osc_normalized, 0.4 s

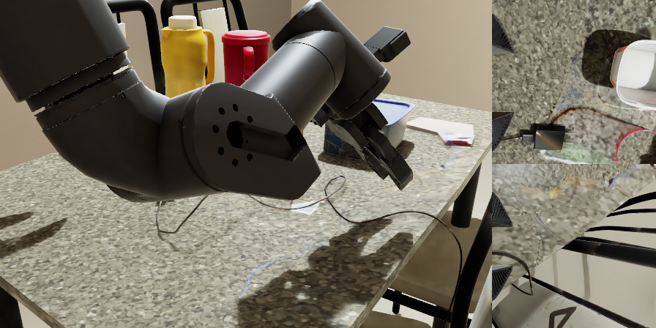R 557 -339 71, 57 -30 -76, -46 -89 0, 40. L 300 99 153, 24 -8 -97, 46 -87 19, 59. Camera -141 -617 389, 71 59 -38, 64 -77 0

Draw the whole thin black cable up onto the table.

[0.085, -0.064, -0.172, 0.010, -0.006, -0.122, 0.36, 0.000, 0.000, 0.000, 0.000, 0.000, 0.000, -0.11]
